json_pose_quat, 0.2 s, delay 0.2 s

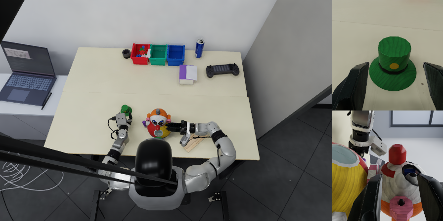R 262 -32 176, 5 100 -1, 0 1 100, 35. L 399 225 50, 96 12 -25, 13 -99 1, 55. Camera -110 -47 1058, 47 3 -88, 2 -100 -2
{"right": {"position": [0.262, -0.032, 0.176], "rotation": [0.021, 0.018, 0.709, 0.705], "gripper": 0.035}, "left": {"position": [0.399, 0.225, 0.050], "rotation": [0.035, -0.789, -0.054, -0.611], "gripper": 0.055}}

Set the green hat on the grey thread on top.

{"right": {"rotation": [0.021, 0.017, 0.709, 0.704]}, "left": {"position": [0.437, 0.228, 0.038], "rotation": [0.041, -0.789, -0.055, -0.611], "gripper": 0.056}}
